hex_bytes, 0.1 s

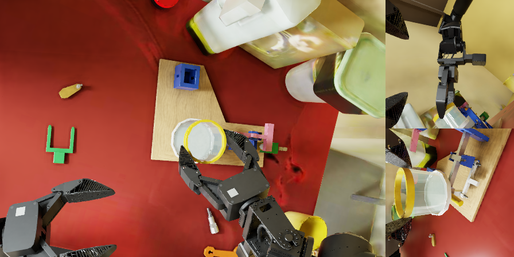R 302 723 -8, -24 70 68, -94 1 -34, 81. L 130 639 -127, 92 -34 17, 10 64 76, 88. Camera 868, 37 93 1, 93 -37 0

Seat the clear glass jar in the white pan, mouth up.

7FE7FB7FE8017F97F79068008008008008008000A8
